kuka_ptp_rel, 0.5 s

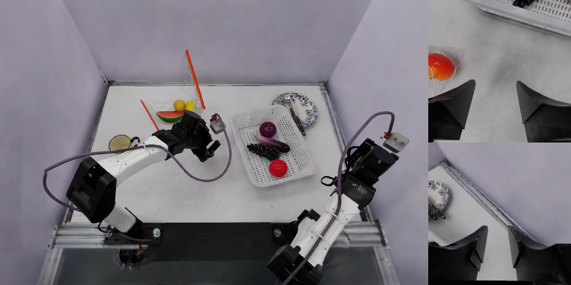R joints -45 37 42 -26 0 0, 189 -492 246, 66 -66 -35, -71 -71 0, 34. L joints -38 88 61 -17 12 16, 303 35 135, 42 -59 -69, -85 -53 -6, 72. Camera -170 2 944, 52 1 -86, 0 -100 -1

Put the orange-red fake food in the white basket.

R: GRIP(34.4)
L: PTP_REL {A1 15.93, A2 4.04, A3 3.27, A4 -5.82, A5 15.21, A6 8.38}
L: GRIP(79.0)
